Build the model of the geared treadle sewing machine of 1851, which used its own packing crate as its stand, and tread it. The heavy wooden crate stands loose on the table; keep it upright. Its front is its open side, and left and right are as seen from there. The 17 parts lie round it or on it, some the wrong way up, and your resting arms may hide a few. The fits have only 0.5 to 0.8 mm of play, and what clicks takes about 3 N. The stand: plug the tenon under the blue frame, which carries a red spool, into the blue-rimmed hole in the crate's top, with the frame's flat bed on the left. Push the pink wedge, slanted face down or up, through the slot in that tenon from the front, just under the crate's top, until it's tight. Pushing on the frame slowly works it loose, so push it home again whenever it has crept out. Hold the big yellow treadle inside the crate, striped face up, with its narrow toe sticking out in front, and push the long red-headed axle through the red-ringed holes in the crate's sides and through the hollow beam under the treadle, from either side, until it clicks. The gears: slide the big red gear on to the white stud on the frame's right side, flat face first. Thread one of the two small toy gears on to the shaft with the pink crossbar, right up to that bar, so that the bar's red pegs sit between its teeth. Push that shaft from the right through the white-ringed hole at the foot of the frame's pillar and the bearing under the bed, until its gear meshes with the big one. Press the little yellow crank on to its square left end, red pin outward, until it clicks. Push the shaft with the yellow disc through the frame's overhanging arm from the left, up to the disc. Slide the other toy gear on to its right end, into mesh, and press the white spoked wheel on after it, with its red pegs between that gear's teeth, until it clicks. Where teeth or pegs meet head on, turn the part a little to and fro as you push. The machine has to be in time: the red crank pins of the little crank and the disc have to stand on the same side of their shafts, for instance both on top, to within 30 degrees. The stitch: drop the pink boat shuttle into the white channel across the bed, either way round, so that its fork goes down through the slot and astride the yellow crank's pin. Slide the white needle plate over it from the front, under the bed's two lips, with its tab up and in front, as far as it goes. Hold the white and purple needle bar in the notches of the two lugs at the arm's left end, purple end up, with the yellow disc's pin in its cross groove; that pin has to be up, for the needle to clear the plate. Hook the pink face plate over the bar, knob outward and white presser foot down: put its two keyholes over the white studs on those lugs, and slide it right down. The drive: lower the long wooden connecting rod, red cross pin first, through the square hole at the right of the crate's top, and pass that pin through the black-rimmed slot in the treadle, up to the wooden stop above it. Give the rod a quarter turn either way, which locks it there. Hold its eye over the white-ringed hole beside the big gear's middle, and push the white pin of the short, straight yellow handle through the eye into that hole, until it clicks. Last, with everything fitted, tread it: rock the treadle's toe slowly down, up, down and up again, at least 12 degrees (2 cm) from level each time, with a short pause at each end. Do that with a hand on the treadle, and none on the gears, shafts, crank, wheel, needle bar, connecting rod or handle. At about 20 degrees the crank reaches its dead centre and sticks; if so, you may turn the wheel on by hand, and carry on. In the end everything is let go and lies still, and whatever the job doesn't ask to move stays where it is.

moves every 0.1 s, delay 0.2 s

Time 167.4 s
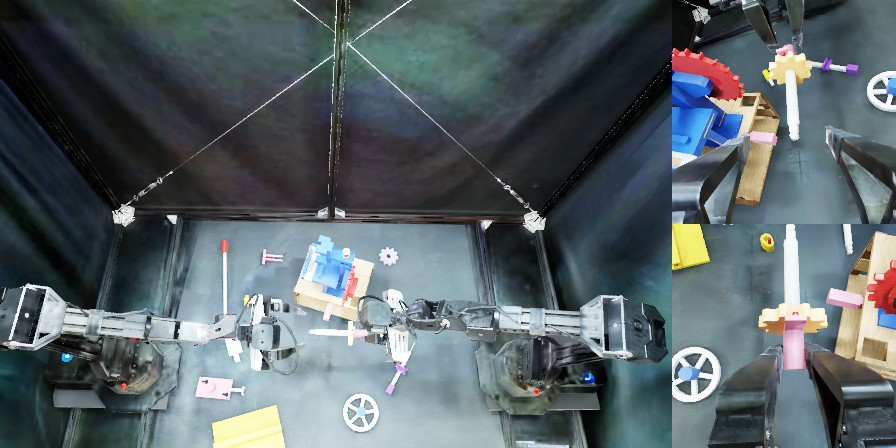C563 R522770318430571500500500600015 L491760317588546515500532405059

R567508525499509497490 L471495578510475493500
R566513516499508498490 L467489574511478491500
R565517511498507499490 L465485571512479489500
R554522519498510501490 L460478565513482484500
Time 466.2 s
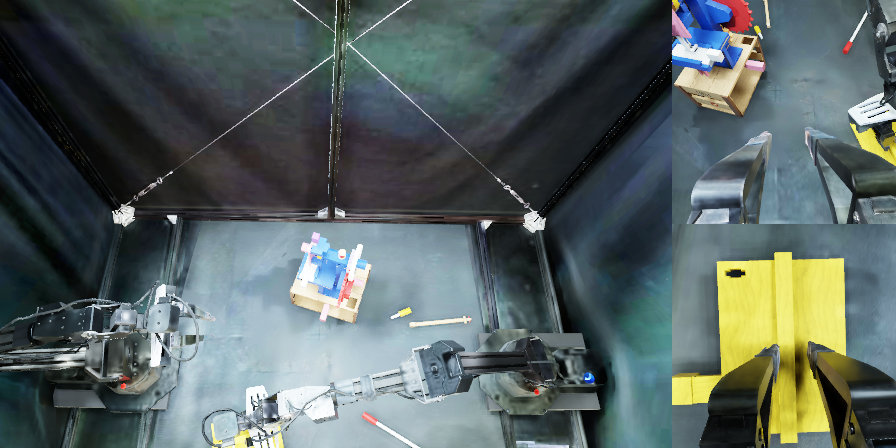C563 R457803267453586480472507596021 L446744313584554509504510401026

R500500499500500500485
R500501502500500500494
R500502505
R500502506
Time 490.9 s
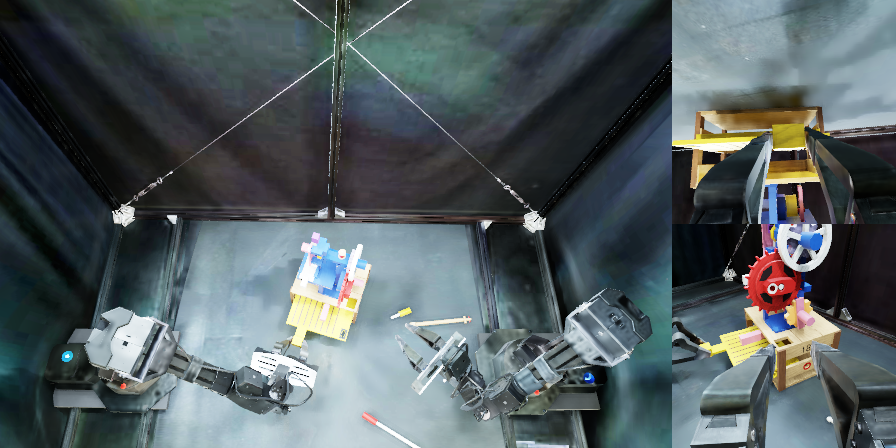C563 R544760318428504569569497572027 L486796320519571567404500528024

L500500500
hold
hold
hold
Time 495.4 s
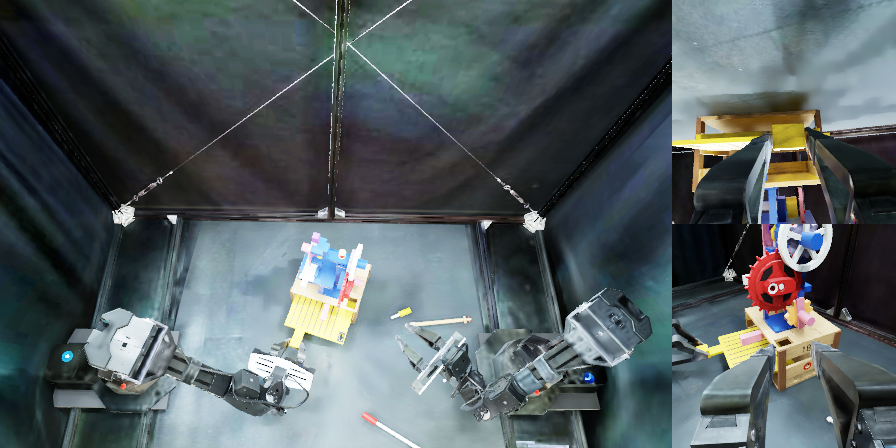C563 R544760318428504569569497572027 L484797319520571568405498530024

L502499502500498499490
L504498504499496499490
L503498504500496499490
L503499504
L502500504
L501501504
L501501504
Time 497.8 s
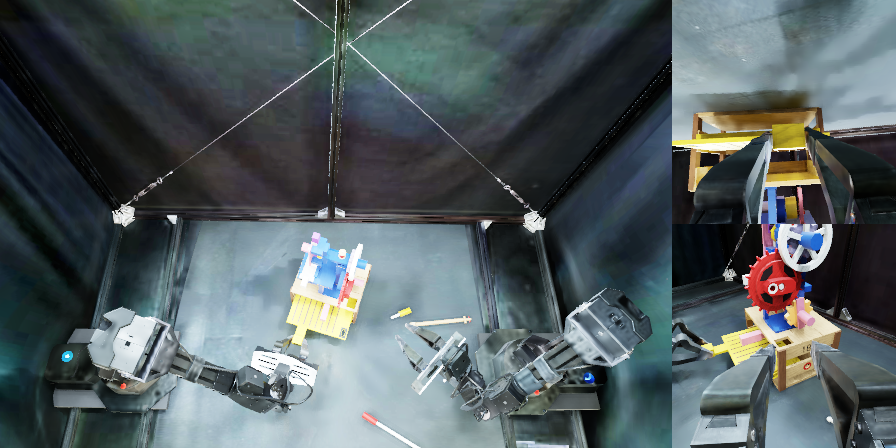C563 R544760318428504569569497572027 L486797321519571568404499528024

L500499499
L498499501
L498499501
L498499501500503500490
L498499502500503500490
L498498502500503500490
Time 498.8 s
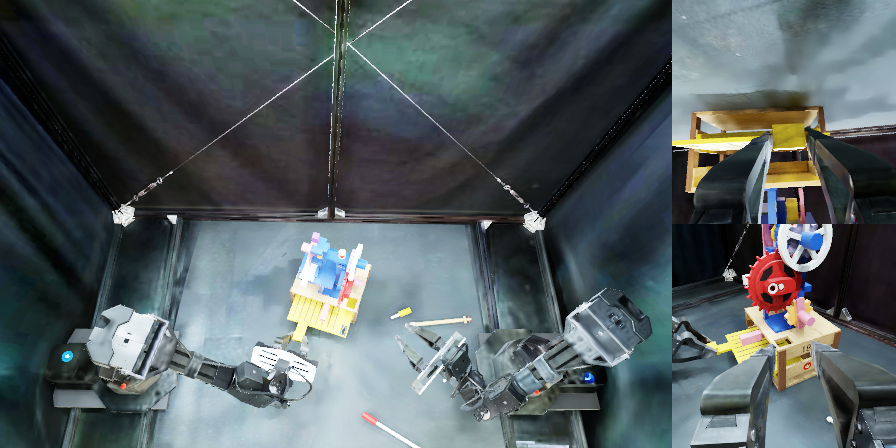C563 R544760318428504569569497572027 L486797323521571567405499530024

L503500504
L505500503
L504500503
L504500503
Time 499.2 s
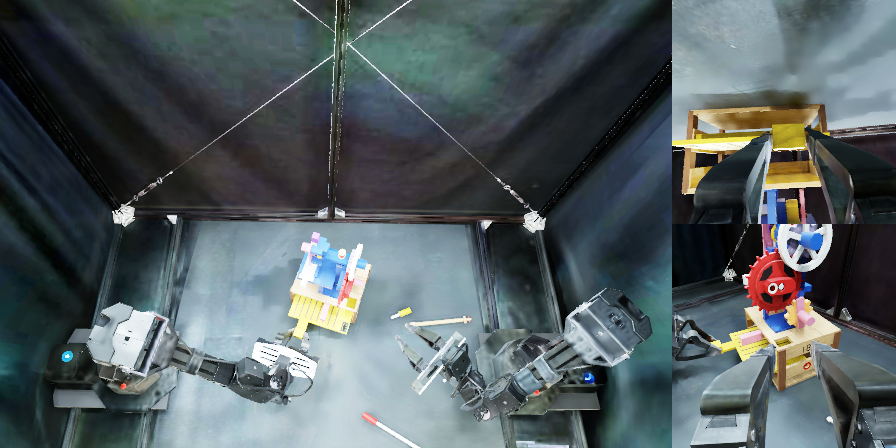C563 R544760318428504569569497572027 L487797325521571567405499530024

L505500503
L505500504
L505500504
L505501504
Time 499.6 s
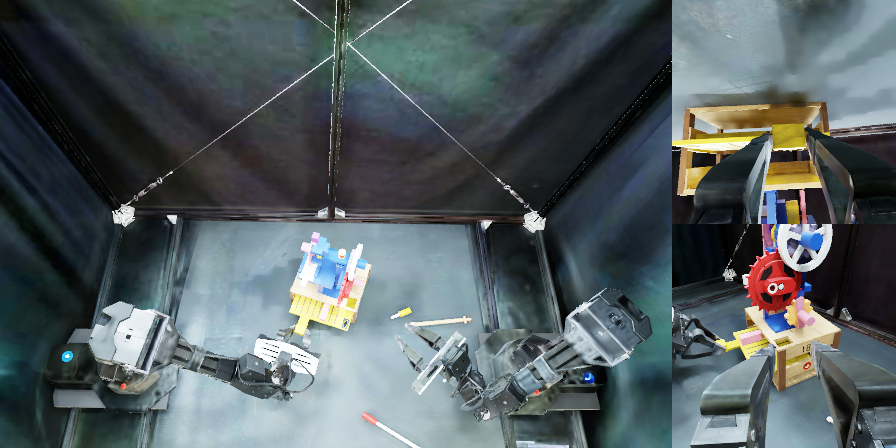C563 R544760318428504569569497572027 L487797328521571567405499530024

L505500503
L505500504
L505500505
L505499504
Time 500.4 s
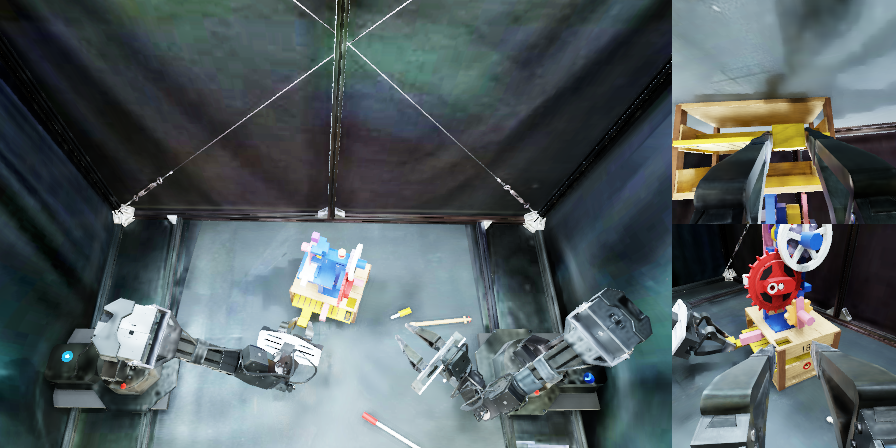C563 R544760318428504569569497572027 L489797332521571567405499530024

L505500505
L505500504
L505500504
L505500504
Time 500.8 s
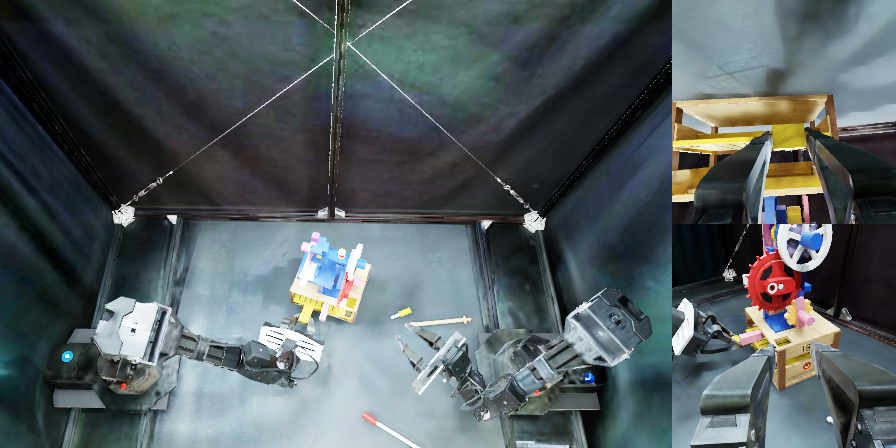C563 R544760318428504569569497572027 L490797335521571567405499530024

L504500503
L503499502
L502499502500500500490
L501500502
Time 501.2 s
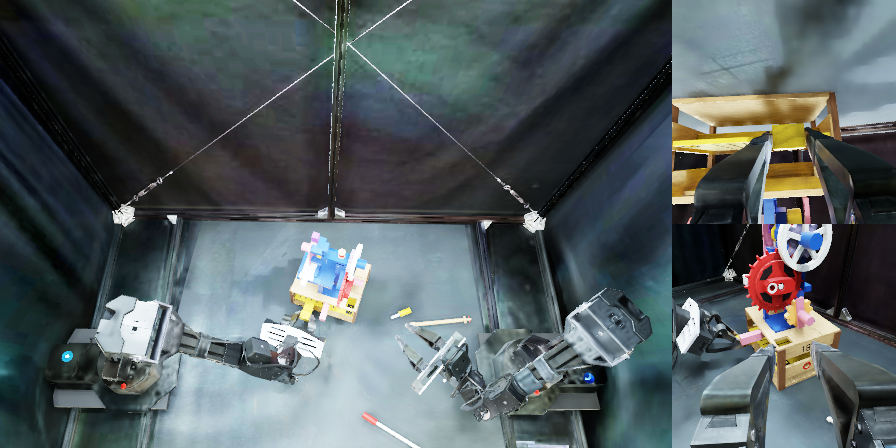C563 R544760318428504569569497572027 L490797337521571567405499530024

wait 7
L500499499500501500490
L500498499500502500490
L500498499
L500498499
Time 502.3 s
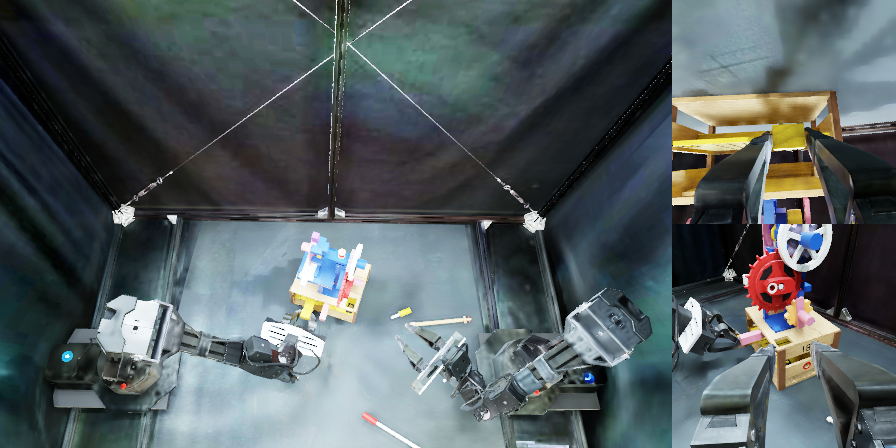C563 R544760318428504569569497572027 L490797337520571567405499530024

L500498498
L500498497
L500498497
L500498497
L500498498
L500499497
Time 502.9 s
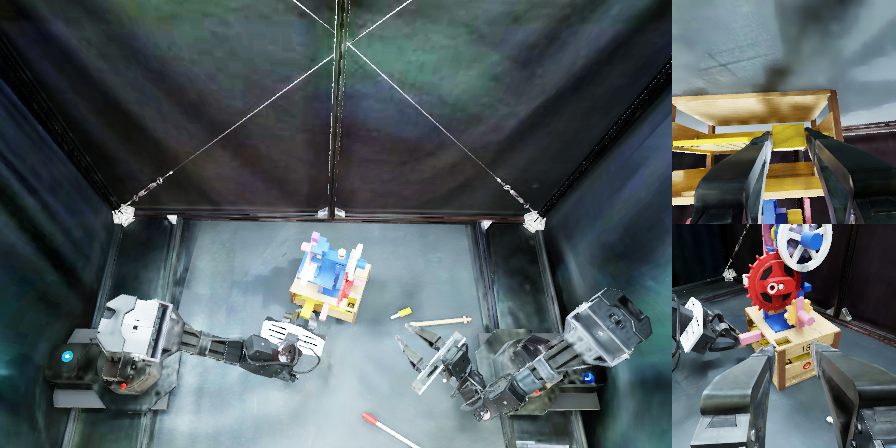C563 R544760318428504569569497572027 L490797338521571567405499530024

L501499497
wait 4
L500500498
L499501497
L499502497
L500501498
hold
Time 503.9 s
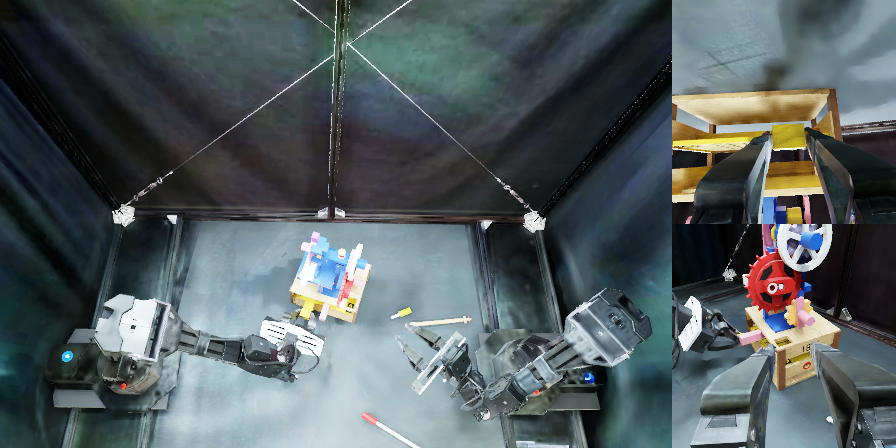C563 R544760318428504569569497572027 L490797337521571567405499531024

hold
hold
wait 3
R481510487492493500507
R462520474483487500507
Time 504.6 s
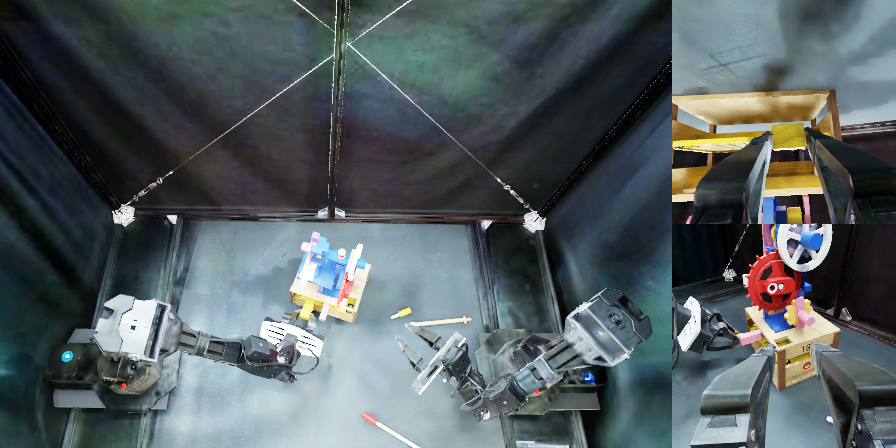C563 R544760318428504569569497572027 L490797337521571567405499531024

R450522461478482499500
R448519454477480499500
R450516448477479498500
R452515445477479497500
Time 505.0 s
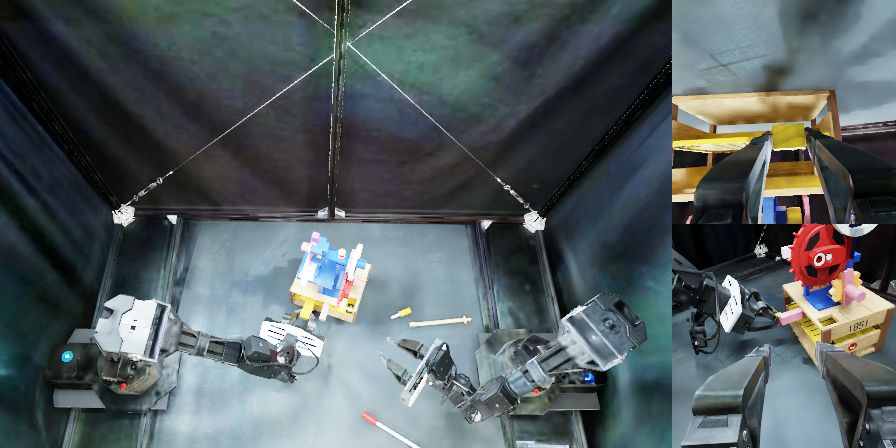C563 R532767309418517555557511581033 L490797337521571567405500531024

R455513442477479495500
R458512441477478494500
R463512438477477491500
R466513436478477488500
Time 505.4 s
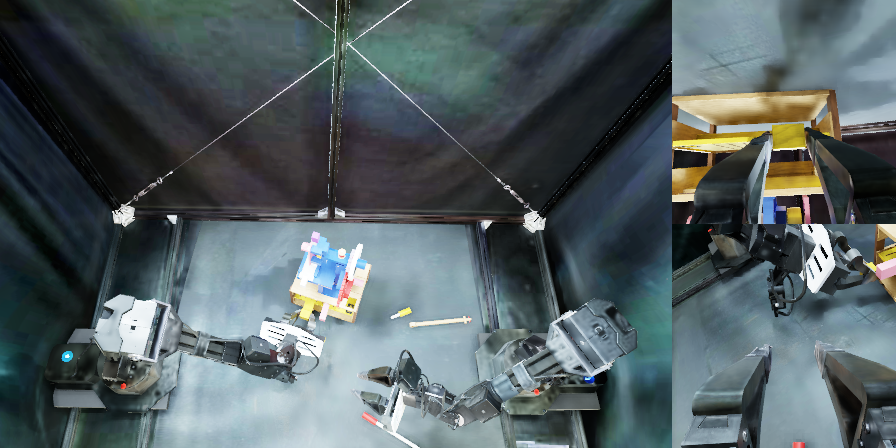C563 R517774289410534525537533587033 L490797337521571567405500531024

R474515435479476482500
R480516436479475477500
R492518447482476471500
R502520458486478467500
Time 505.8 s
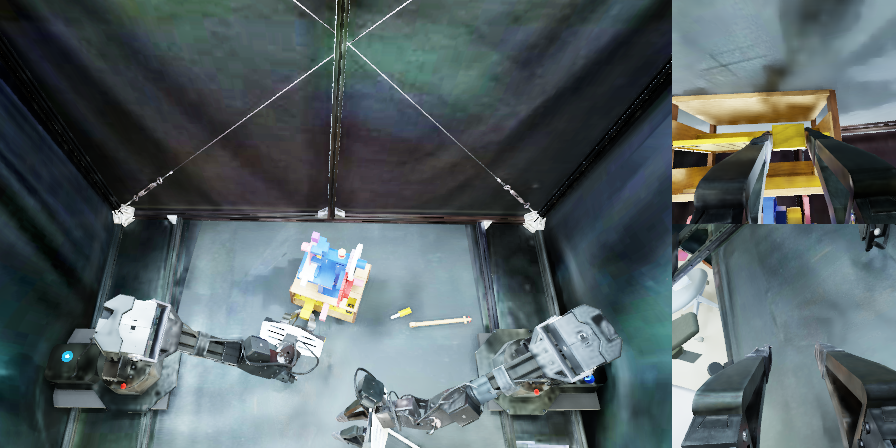C563 R507781267417554488521551583033 L490797337521571567405500531024

R513519480492483463500
R521518497498487461500
R526515518505492461500
R529512531509495460500
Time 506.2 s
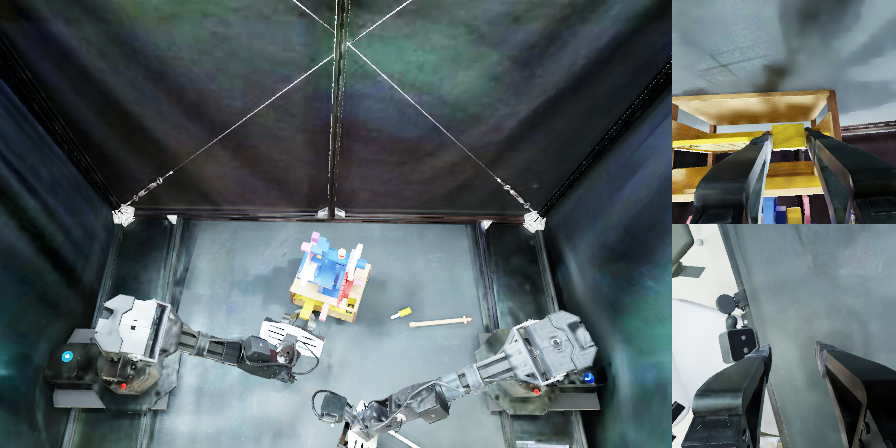C563 R511791254453580462526554580033 L490797337521571567405499531024

R531506544514500462500
R532501552517504463500
R526498543516504472500
R521498532514502481500
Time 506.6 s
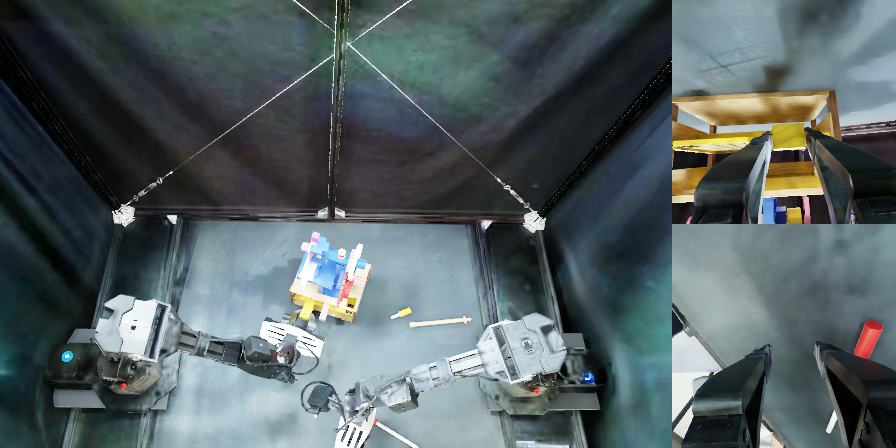C563 R522798266500596473544524586033 L490797337521571567405499531024

R510496515508500491500
R502494504503500498500
R498492499
R497492497
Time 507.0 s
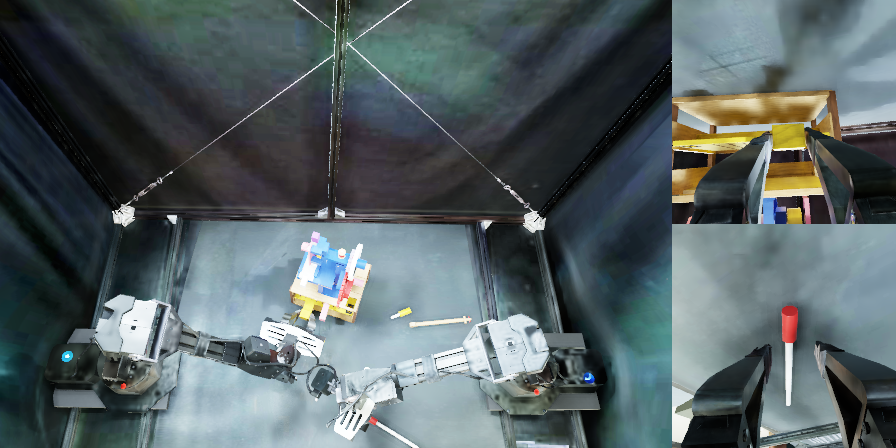C563 R529800278523597488549499587033 L490797337521571567405499531024

R497492496
R497492496
R497492497
R498493497
R498494498
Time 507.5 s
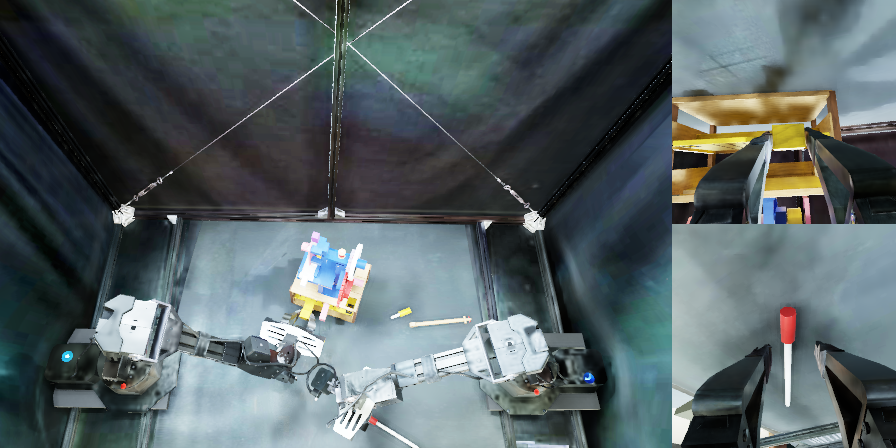C563 R529800278523597489550499587033 L490797337521571567405499531024

R498495498
R499496499
R500498500
hold
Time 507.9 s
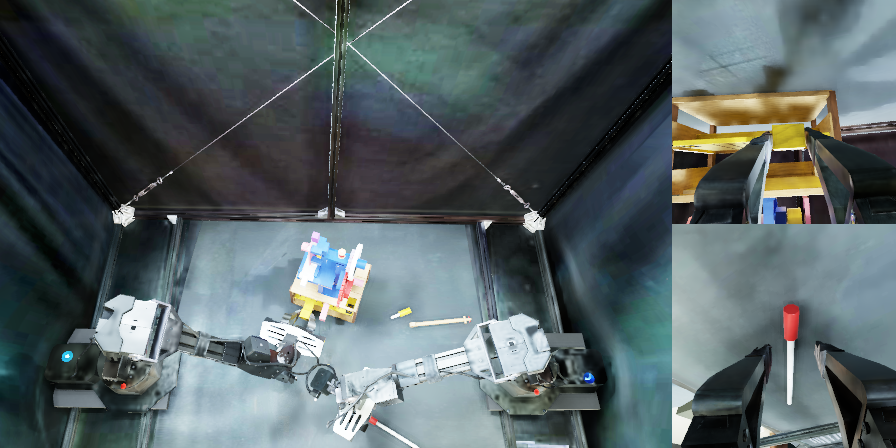C563 R529798277521597488550500587033 L490797337521571567405499531024

hold
hold
R504509497500499499500
R507516495499498499500
R510521494499498498500
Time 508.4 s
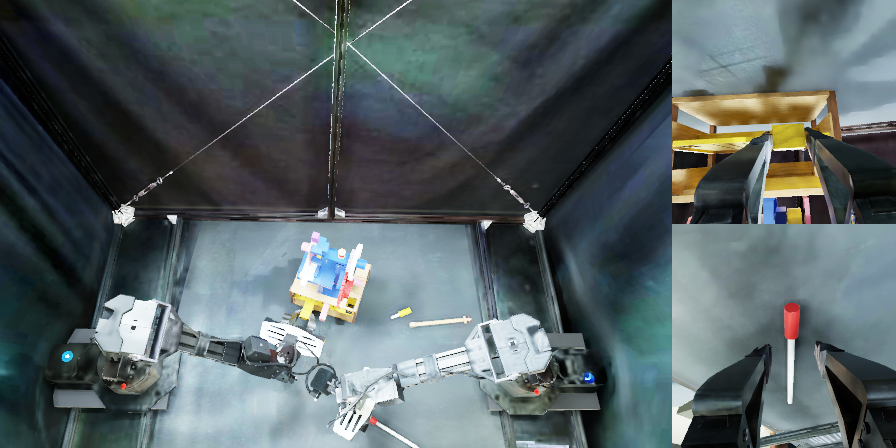C563 R529798277521597488550500587033 L490797337521571567405499531024

R511521495500498497500
R511521497500498496500
R511520498500498496500
R510518499500498496500
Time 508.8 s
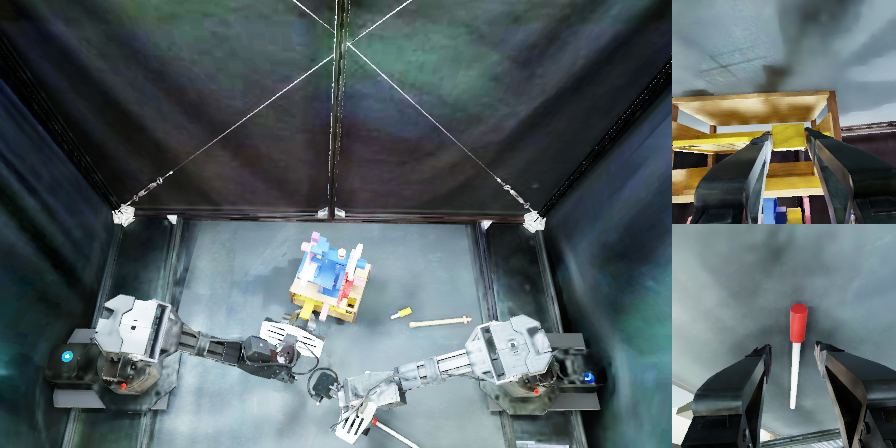C563 R530801275520597487549502587033 L490797337521571567405499531024

R507517501501499497500
R505517503
R505518504501500497500
R504518505501501497500
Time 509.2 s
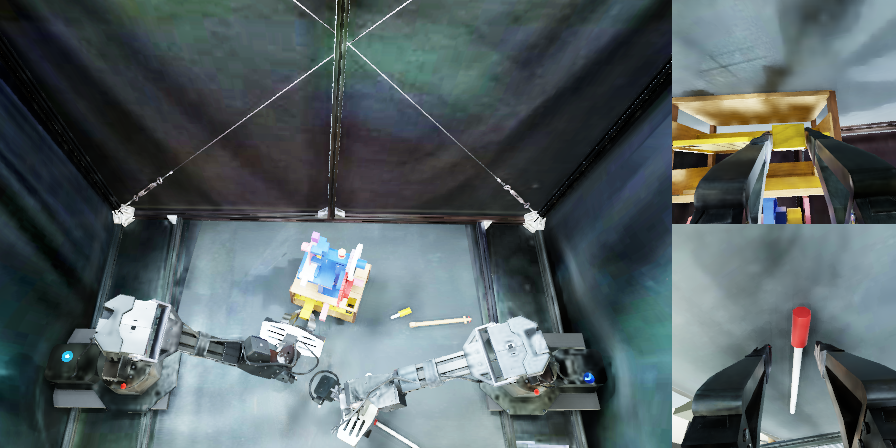C563 R530804274520597487548502588033 L490797337521571567405499531024

R505516505501501497500
R506513504501501497500
R506511504501500497500
R506511504501500497500
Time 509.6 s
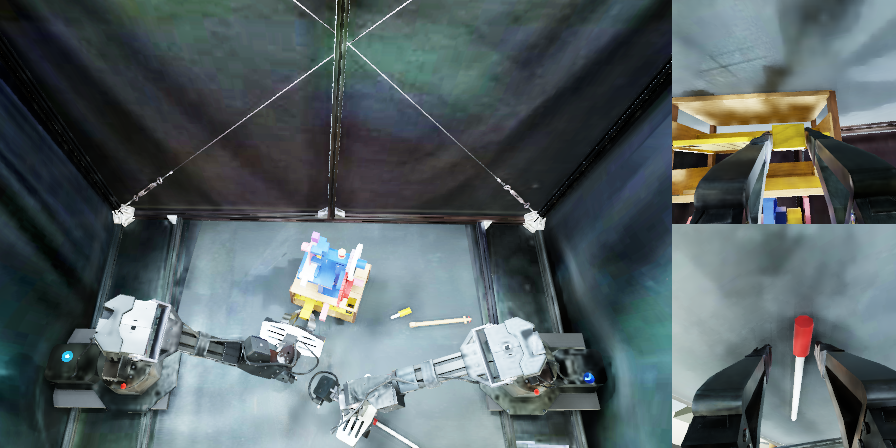C563 R530806274520597487548502587033 L490797337521571567405499531024

R506511504501500497500
R506511504501500497500
R505508504
R503505502
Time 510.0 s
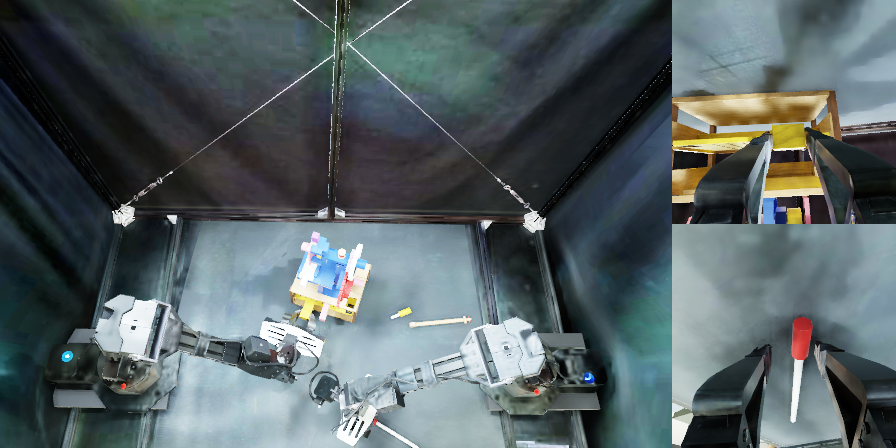C563 R531807275521597487548501587033 L490797337521571567405499531024

R501502502
R501501502
hold
hold
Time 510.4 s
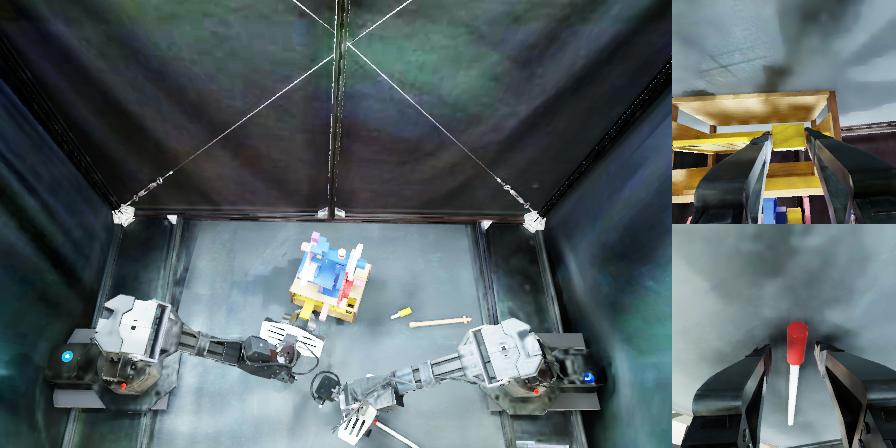C563 R532808275522597488549500587033 L490797337521571567405499531024

hold
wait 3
R500500499500500500473
R500500500500500500473
R500500500500500500485
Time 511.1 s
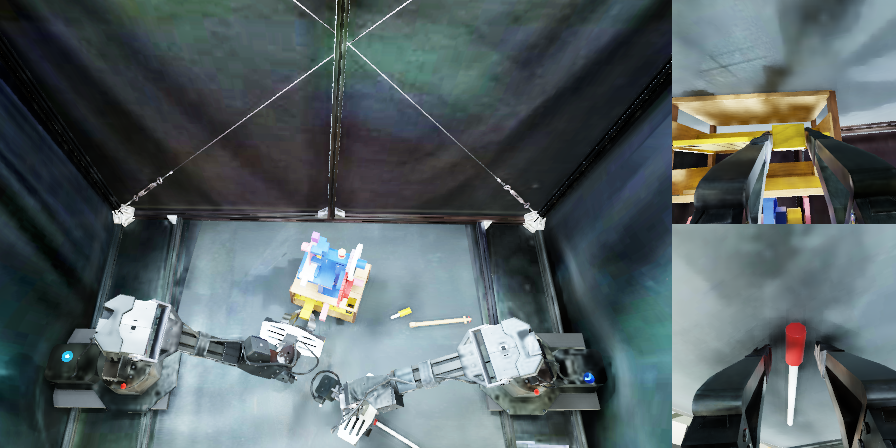C563 R532808275522597488549500587027 L490797337521571567405499531024

R500500500500500500494
R500500500500500500494
R500500500500500500494
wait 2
R504487511501504498490
R508473523503509497490
R516467531501524495490
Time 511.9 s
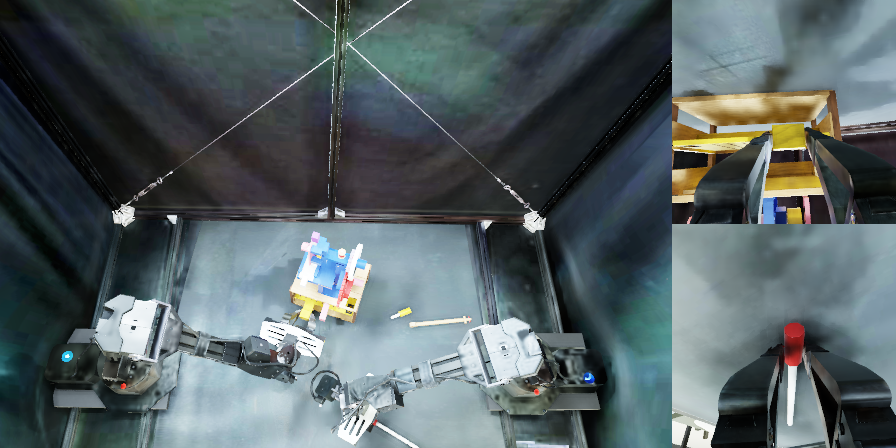C563 R532808276523597488549499587013 L490797337521571567405499531024

R522467533499536494490
R524474529497543493490
R523480524497544493490
R521484519496544493490
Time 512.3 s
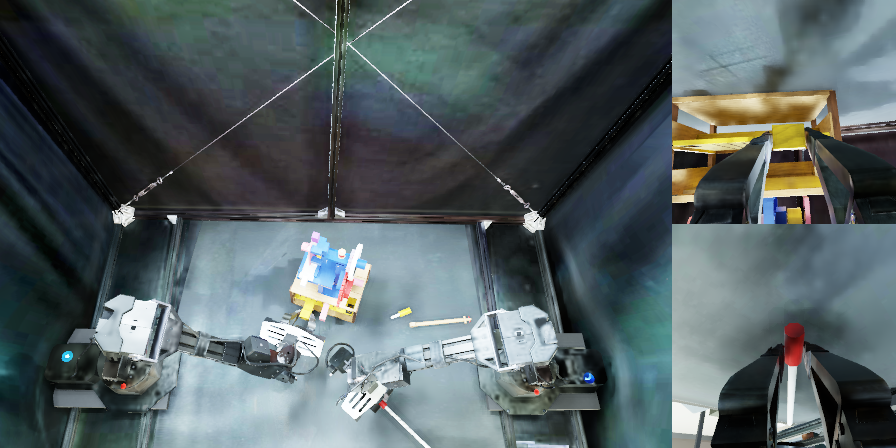C563 R538800286527595482572493568013 L490797337521571567405499531024

R521486516495543493490
R521489518495544492490
R520490519495544491490
R520493522494544490490
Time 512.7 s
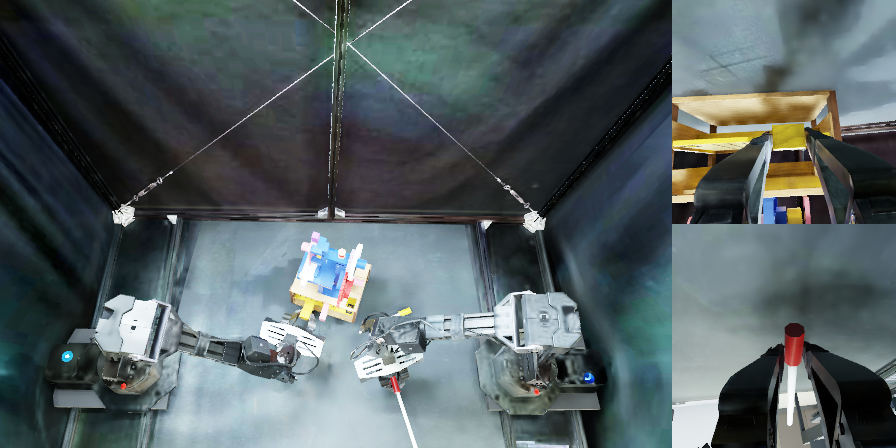C563 R547796293522591465596485522013 L490797337521571567405499531024

R520494525494543490490
R522496527493543489490
R523497528492543488490
R524499530490543488490
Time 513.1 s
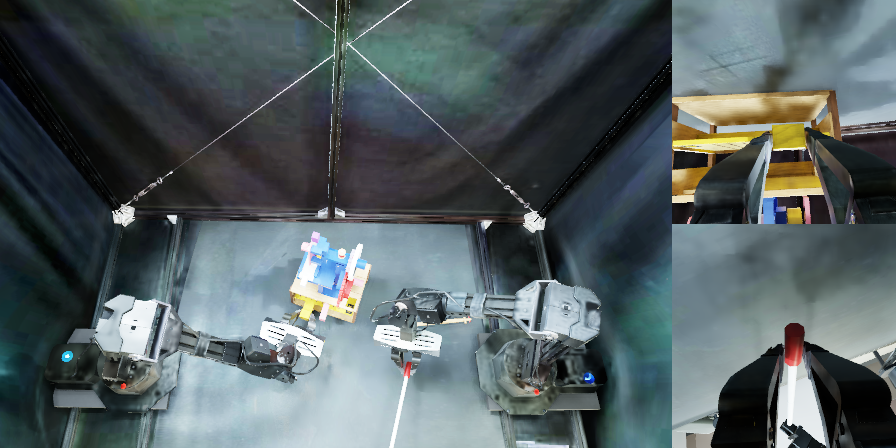C563 R554794302511586450591472471013 L490797337521571567405499531024

R524501532490544489490
R526502533489544489490
R528503533488543490490
R528504531486543490490
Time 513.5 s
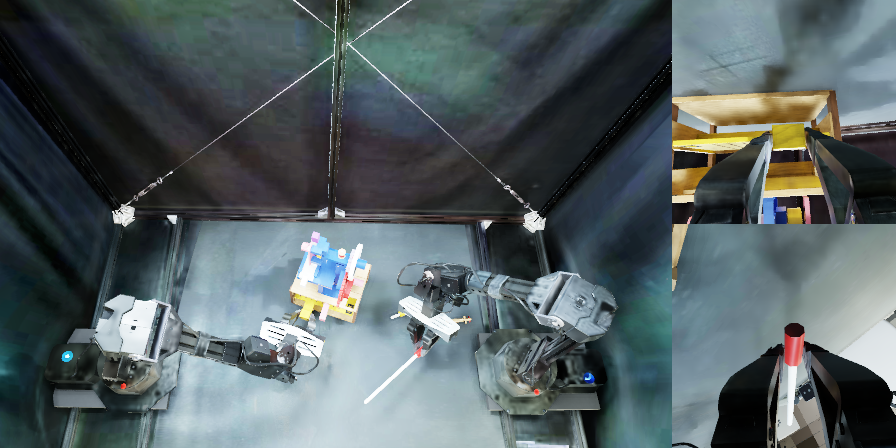C563 R562794313494580440560455434013 L490797337521571567405499531024

R528506527485544490490
R524508524485541491490
R521510522486539492490
R511511517488531492490
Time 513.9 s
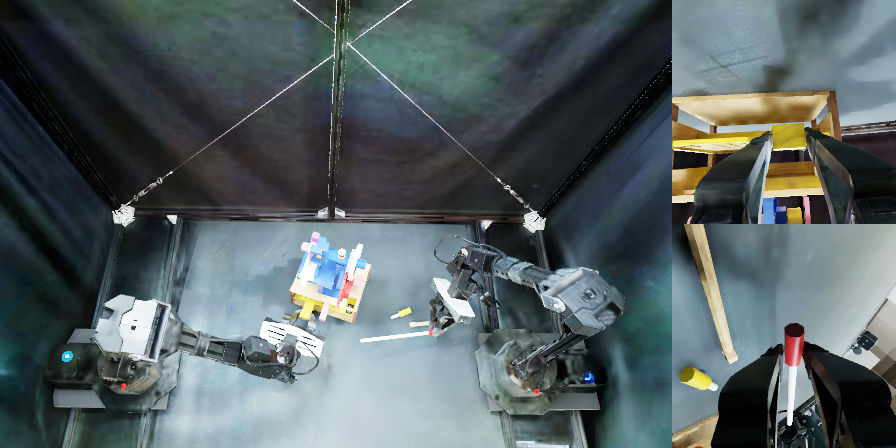C563 R571796326470573439514440421013 L490797337521571567405499531024

R502513512489524493490
R498509504492513496490
R498505500495507498490
R500502497496503498490
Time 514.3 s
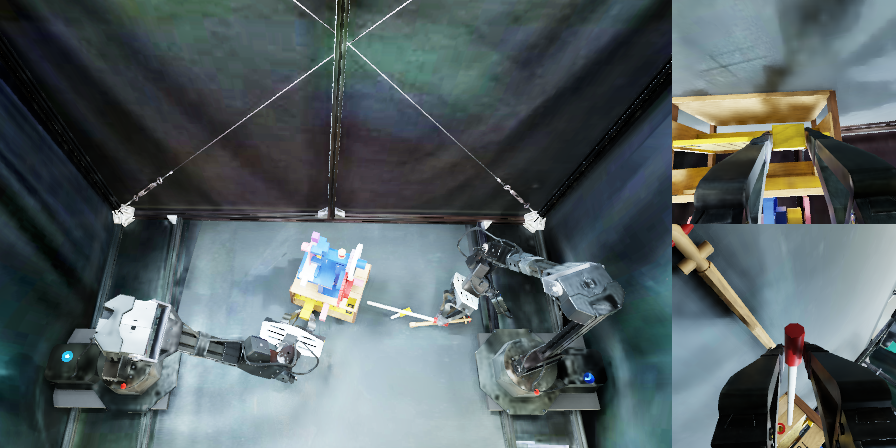C563 R574799333455570444483432428013 L490797337521571567405499531024

R500501497497502499490
R500502496497502499490
R500502496497502499490
R500501498
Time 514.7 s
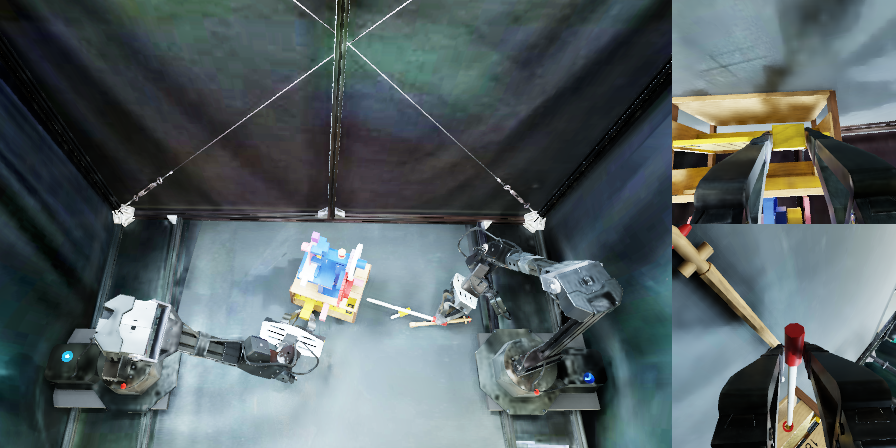C563 R574800333454570445480431430013 L490797337521571567405499531024

hold
hold
hold
hold
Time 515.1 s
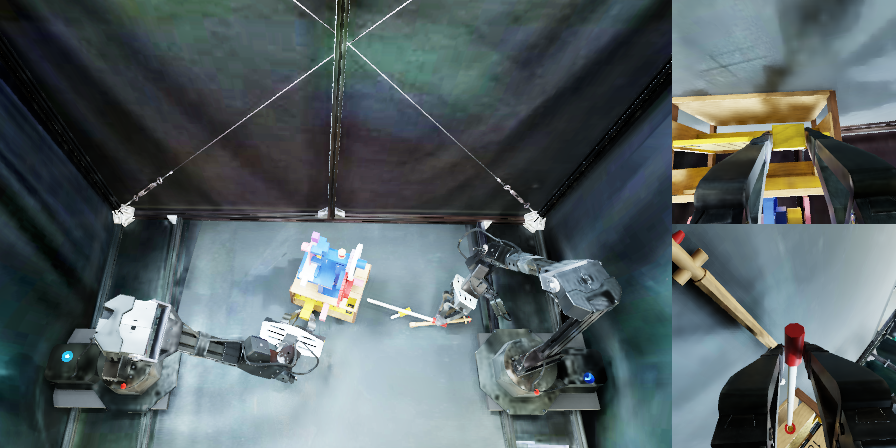C563 R574800333454569444479430432013 L490797337521571567405499531024

R498500500500500501490
R495500502
R493501503501499502490
R492501504
R491500505
R493499505
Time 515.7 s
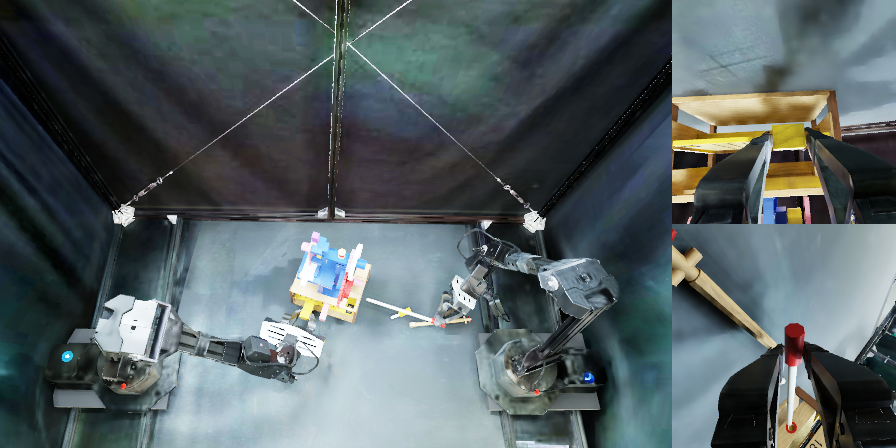C563 R573800333453568444478429433013 L490797337521571567405499531024

R496499504
R497499504
R497499504
R497500504
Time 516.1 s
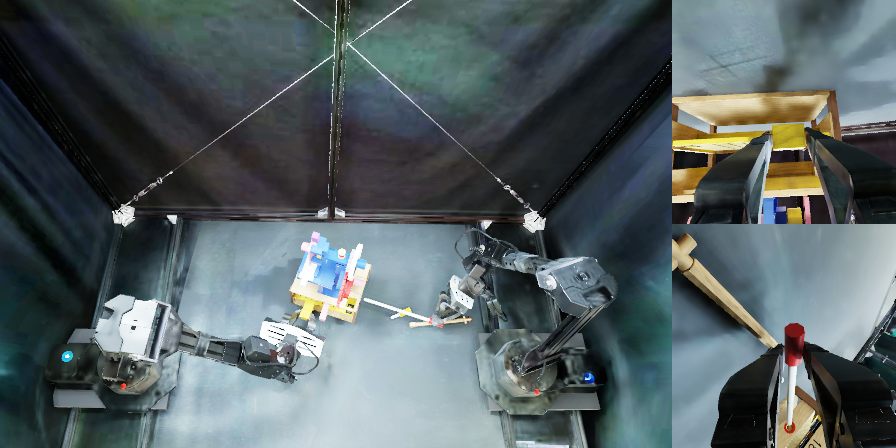C563 R572800333453567443479429433013 L490797337521571567405499531024

R497499504
R498500503
R499500502
hold
hold
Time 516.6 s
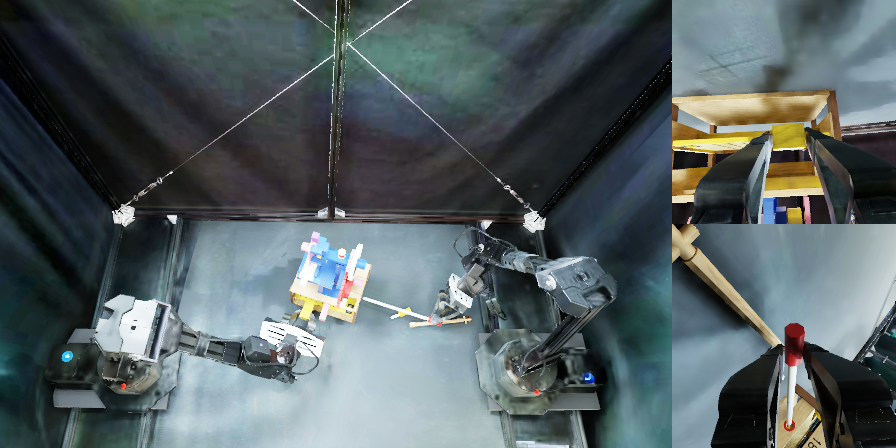C563 R571800334453568444480430432013 L490797337521571567405499531024

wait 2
R498500501499500500490
R496500501
R496499501
R496499500
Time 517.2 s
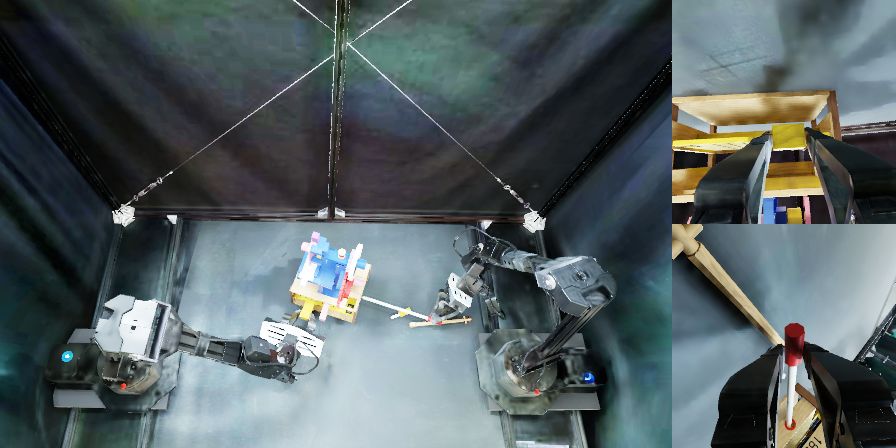C563 R571800334453568444480430432013 L490797337521571567405499531024

R497499500
R496499500
R496499501
R496500501
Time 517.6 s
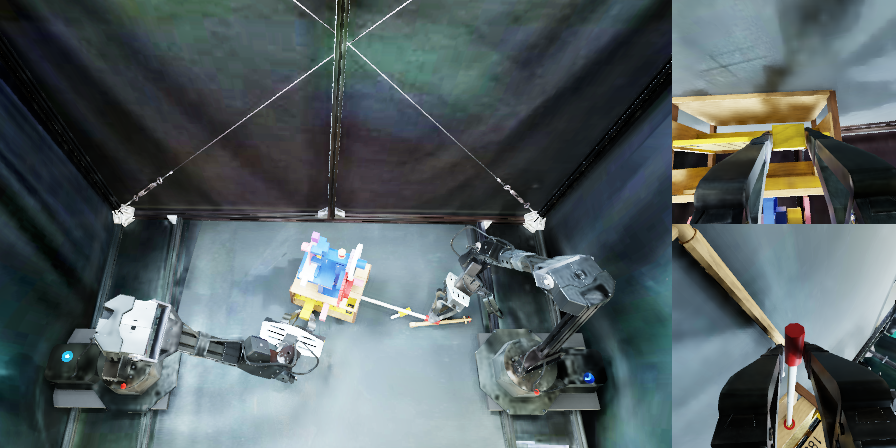C563 R570800334453568444480430432013 L490797337521571567405499531024

R496500501
R496500501
R495500502
R493499502
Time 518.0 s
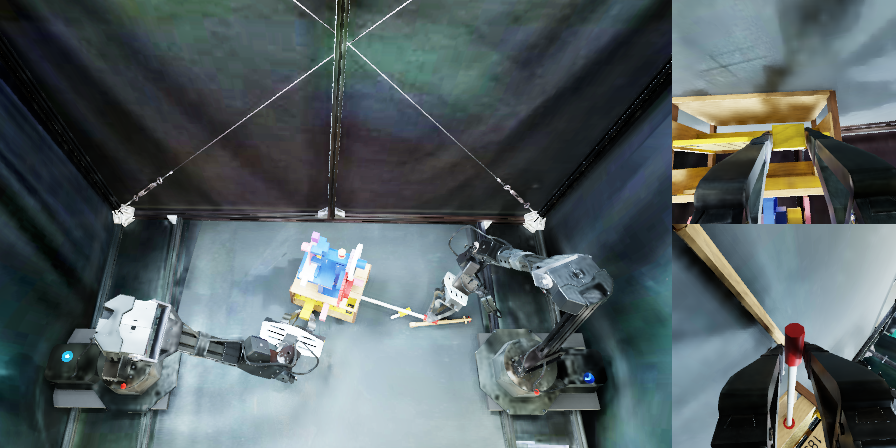C563 R568800335453568443481429432013 L490797337521571567405499531024

R492499502
R492499503
R492499503
R492500503
